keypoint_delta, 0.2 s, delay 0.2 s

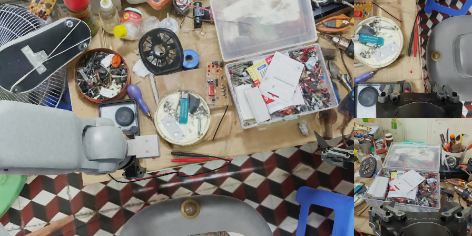R 346 950 170, -30 60 74, 93 1 37, 101. L -81 1055 100, 19 98 1, 9 0 -100, 46. Camera 1165, 0 98 19, 100 0 0

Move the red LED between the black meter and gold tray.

L499494496501501487499501515
